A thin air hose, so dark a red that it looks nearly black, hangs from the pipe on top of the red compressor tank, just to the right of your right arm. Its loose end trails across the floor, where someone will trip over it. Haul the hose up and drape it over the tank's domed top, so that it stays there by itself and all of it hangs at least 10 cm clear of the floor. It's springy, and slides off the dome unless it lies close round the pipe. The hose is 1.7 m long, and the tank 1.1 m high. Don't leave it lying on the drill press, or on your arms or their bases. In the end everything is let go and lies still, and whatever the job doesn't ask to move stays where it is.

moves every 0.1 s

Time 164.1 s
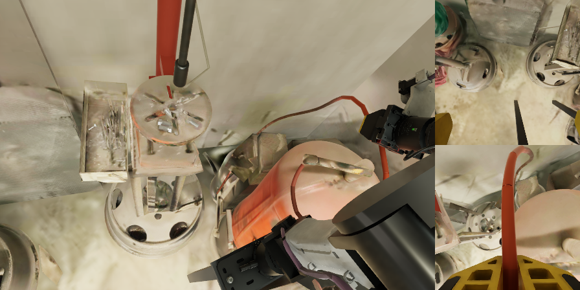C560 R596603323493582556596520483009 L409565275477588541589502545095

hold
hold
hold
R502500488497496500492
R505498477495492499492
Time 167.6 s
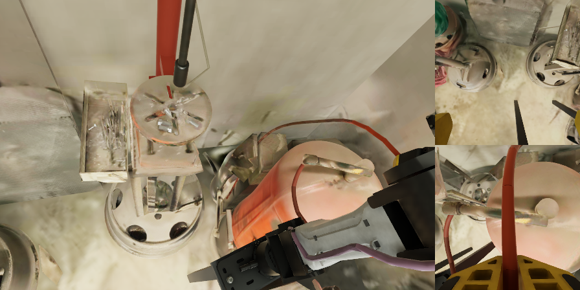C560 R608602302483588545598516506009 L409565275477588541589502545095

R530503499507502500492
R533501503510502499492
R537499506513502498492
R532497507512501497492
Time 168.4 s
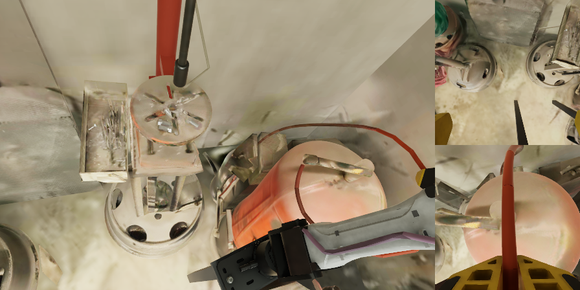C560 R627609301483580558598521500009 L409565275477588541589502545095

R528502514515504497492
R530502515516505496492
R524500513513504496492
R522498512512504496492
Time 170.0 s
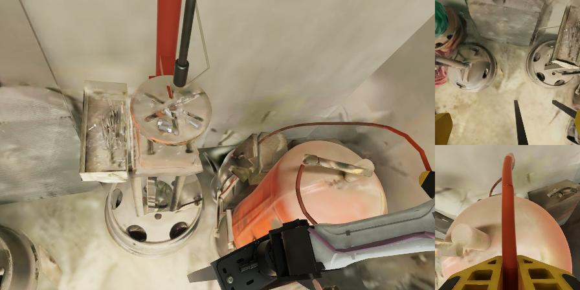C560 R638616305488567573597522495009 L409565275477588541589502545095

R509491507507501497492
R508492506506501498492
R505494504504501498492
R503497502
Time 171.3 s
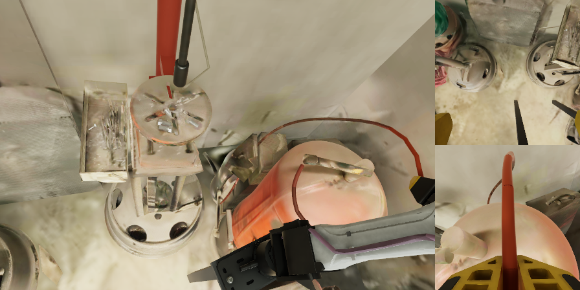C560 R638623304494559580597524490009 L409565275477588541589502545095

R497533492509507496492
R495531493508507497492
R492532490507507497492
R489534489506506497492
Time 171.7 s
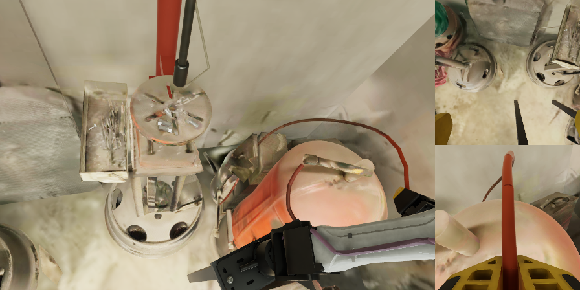C560 R635632301502552585596522484009 L409565275477588541589502545095

R489530490505505498492
R486532487503505498492
R484531484502504498492
R484525487501503498492
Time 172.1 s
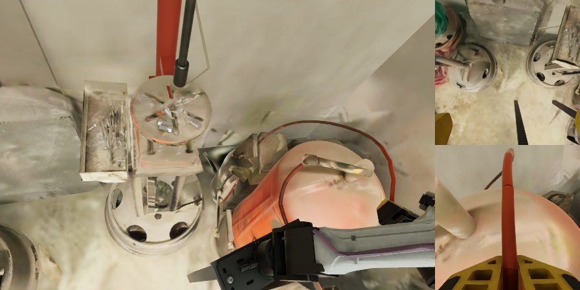C560 R631641296509548587595522478009 L409565275477588541589502545095

R483527485499502498492
R480527484498500497492
R482523487
R480523487497499500492
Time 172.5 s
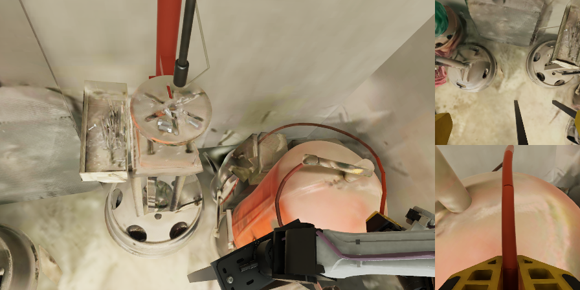C560 R628647291513548587594521474009 L409565275477588541589502545095

R480520489496498499492
R478521489495498500492
R480518492496498501492
R481518493495497501492
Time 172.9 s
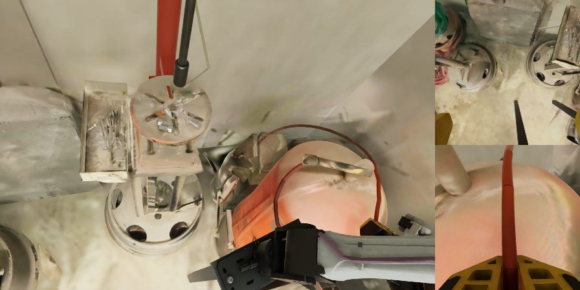C560 R626650288516548587595518473009 L409565275477588541589502545095

R482517494495497502492
R481518493495498503492
R480518494494498503492
R479518494494497504492
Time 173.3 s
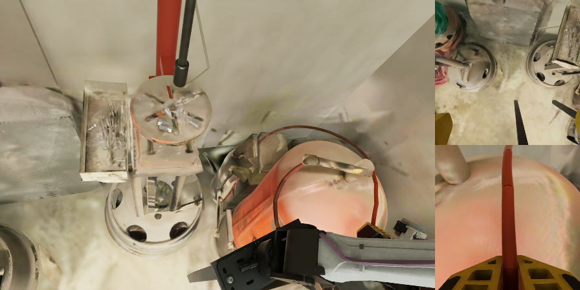C560 R625652285517548586595516473009 L409565275477588541589502545095

R480517495494497504492
R481517495494497504492
R481516496495497504492
R482514498495497505492
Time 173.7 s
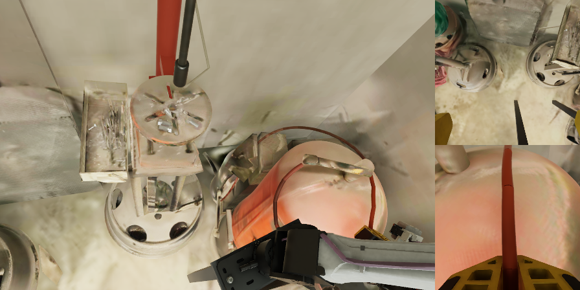C560 R624654284518549585595514472009 L409565275477588541589502545095

R482513500495497506492
R483511501496497506492
R483511501496497506492
R483511501496497506492
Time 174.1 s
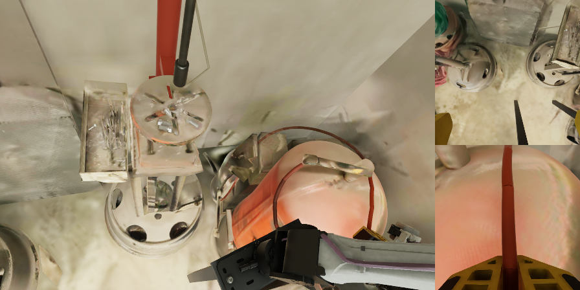C560 R623655283517550585595514473009 L409565275477588541589502545095

R484509501496498505492
R487507501497499504492
R492504501498499503492
R498502500
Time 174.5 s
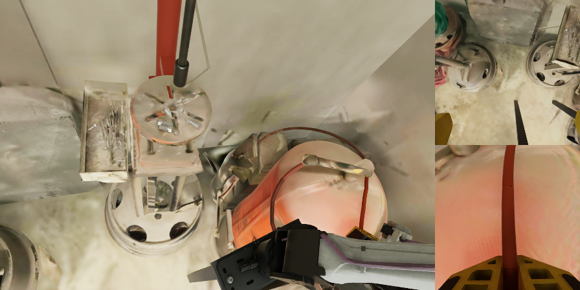C560 R620657284514553584595517474009 L409565275477588541589502545095

hold
hold
hold
hold
hold
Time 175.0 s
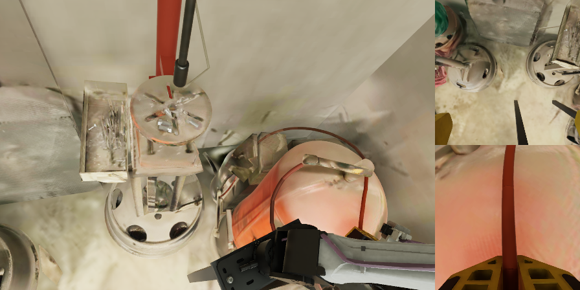C560 R619657284513553584595517474009 L409565275477588541589502545095

hold
hold
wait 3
R501499500500500500514
hold
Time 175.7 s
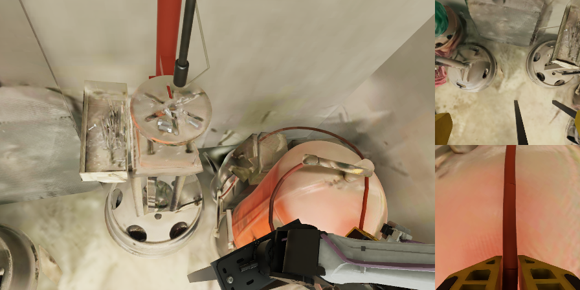C560 R620657283513554583595517474016 L409565275477588541589502545095

hold
R499498501502501500489
R499498502502501501489
R498498502502501501494
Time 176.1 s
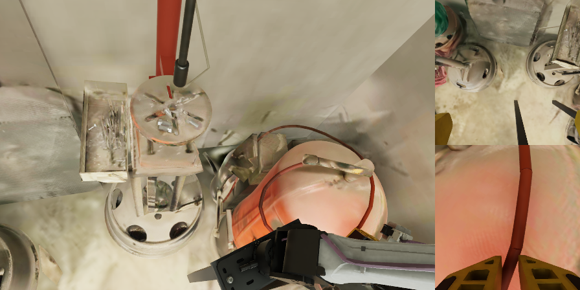C560 R620657283514554583595516474012 L409565275477588541589502545095

R498498502
R498498502
R498498502
R498498502
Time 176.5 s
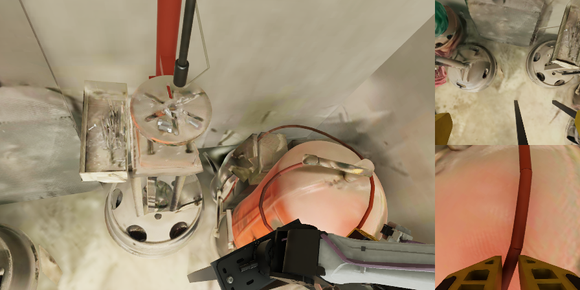C560 R620657283514554583595516473012 L409565275477588541589502545095

R498498502
R498498502
R498498502
R498498502
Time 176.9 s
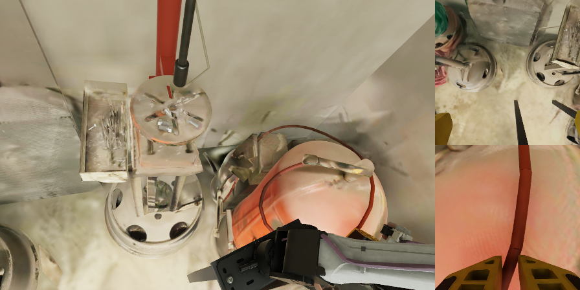C560 R620657283514554583595516473012 L409565275477588541589502545095

R498498502
R498498502
R499499502
hold
hold
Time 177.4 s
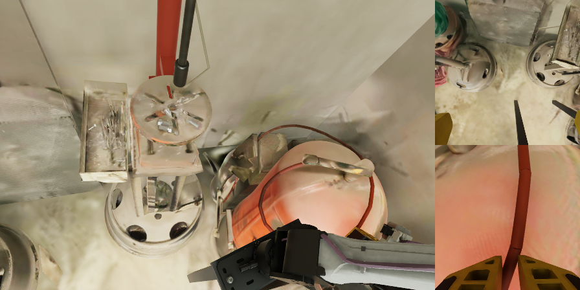C560 R620657283514553583595517473012 L409565275477588541589502545095

hold
hold
R500500500500499500510
R500500500500499500510
R501500500500499500507
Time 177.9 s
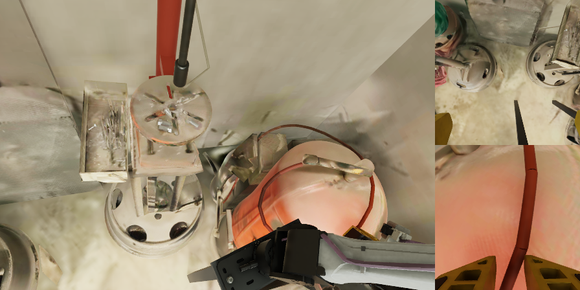C560 R619657284513553584595519473021 L409565275477588541589502545095

R503500499
R503500499
R503500498
R502486494499500498508
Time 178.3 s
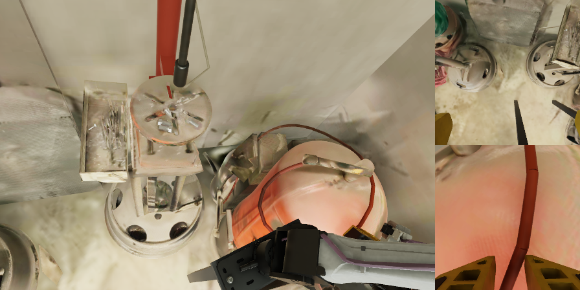C560 R619656284512553584595519474024 L409565275477588541589502545095

R501471489499500498508
R501455488498502497505
R502445489496503496500
R501440494493504496500
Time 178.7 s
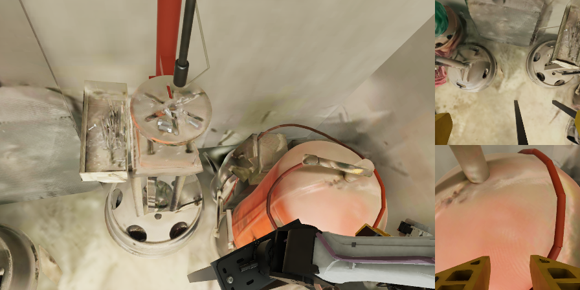C560 R621642282516553583596513474030 L409565275477588541589502545095

R497440500490505498500
R494441505487508501500
R492441509485510503500
R488444510483513506500
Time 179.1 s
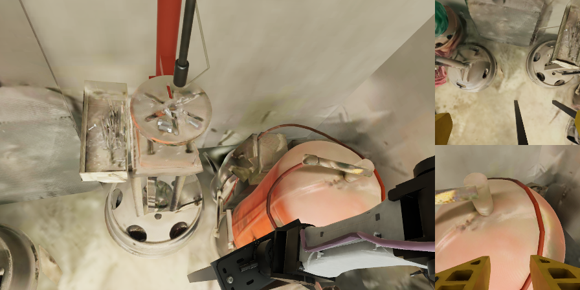C560 R620620286523561576595501470030 L409565275477588541589502545095

R486447508482516508500
R483449507480518511500
R480449506478520513500
R474451506477522515500
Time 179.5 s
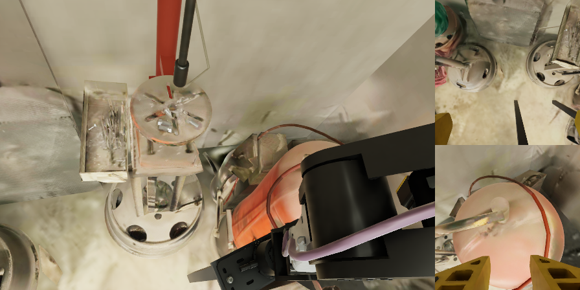C560 R612601294523574563593502464030 L409565275477588541589502545095

R472452504476524515500
R470453502475526515500
R471453500474527514500
R483470492480524509500
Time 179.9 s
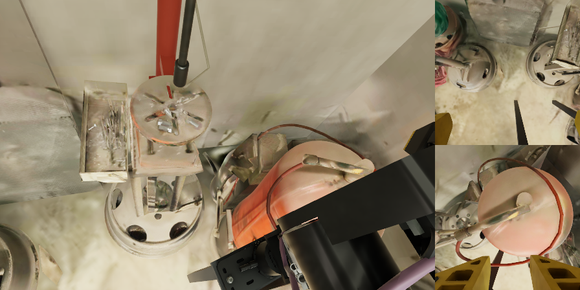C560 R601582302518588544589505455030 L409565275477588541589502545095

R497490485486521505500
R506504480490518503500
R510502487494512499500
R513499492497509496500
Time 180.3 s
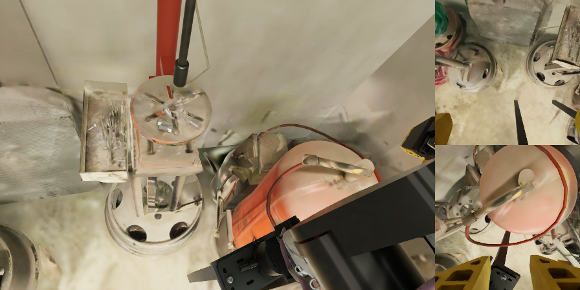C560 R598583299514593533583507445030 L409565275477588541589502545095

R514496495499507494500
R513495497500505494500
R511495499501503495500
R508496500501501496500
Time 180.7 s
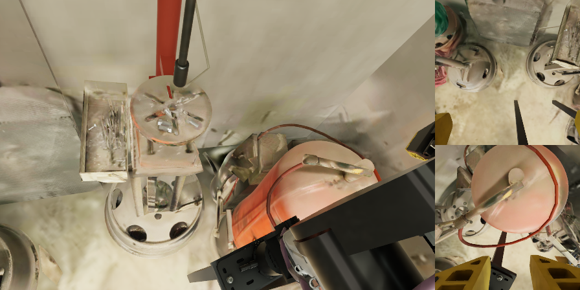C560 R600583298518594530580503440030 L409565275477588541589502545095

R505496501501500497500
R502497502
R501497501
R500498501
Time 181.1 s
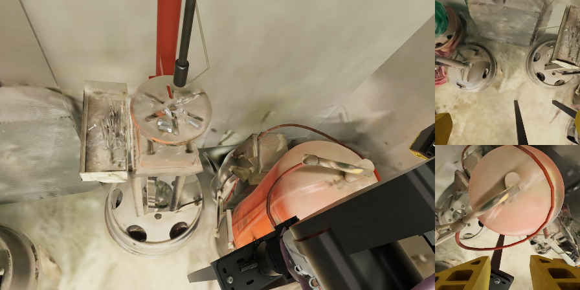C560 R601582298521593530580502440030 L409565275477588541589502545095

hold
hold
hold
hold
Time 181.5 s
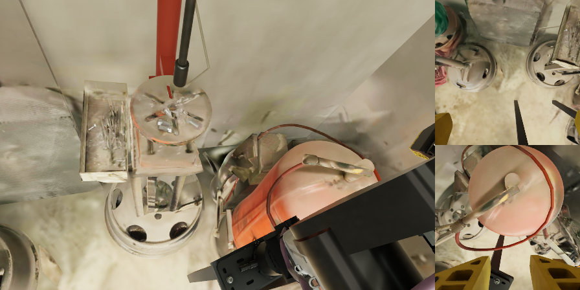C560 R601582298521593531580502440030 L409565275477588541589502545095

hold
hold
hold
hold
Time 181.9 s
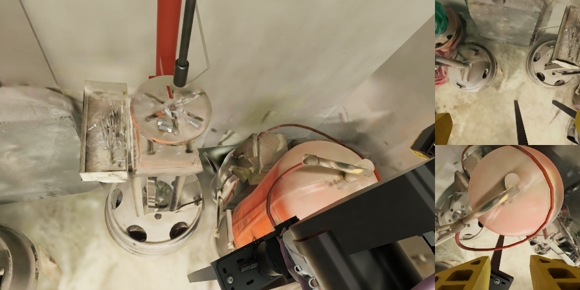C560 R601582298521593531580502440030 L409565275477588541589502545095

hold
hold
hold
hold
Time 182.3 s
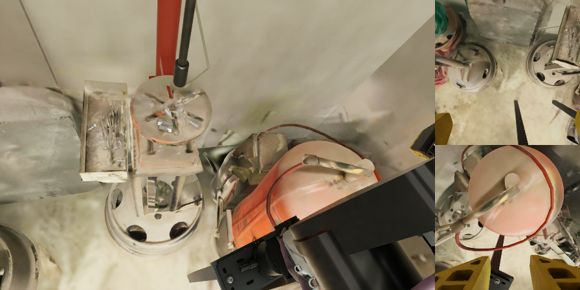C560 R601582298521593531580502440030 L409565275477588541589502545095

hold
hold
hold
hold
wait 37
done
